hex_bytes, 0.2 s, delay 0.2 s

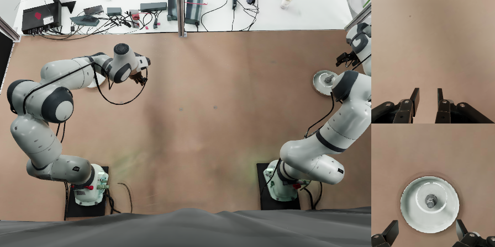R 913 1125 744, 0 100 0, 100 0 3, 87. L -282 1200 676, 4 100 6, 90 -1 -44, 30. Camera 1309, 0 95 33, 100 1 0

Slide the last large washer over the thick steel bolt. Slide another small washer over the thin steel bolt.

80080080080080080001284693482C7FE806879A6D
